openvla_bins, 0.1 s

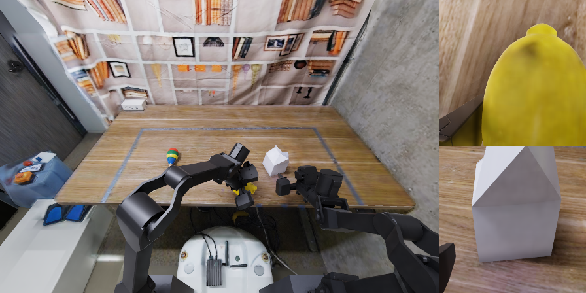R 284 111 668, -17 -36 92, 98 -13 14, 86. L 102 173 677, 46 50 74, 22 74 -63, 51. Camera 641, -1 -70 -72

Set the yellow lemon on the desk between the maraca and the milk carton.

128 128 128 128 128 128 255 128 125 124 128 128 128 103
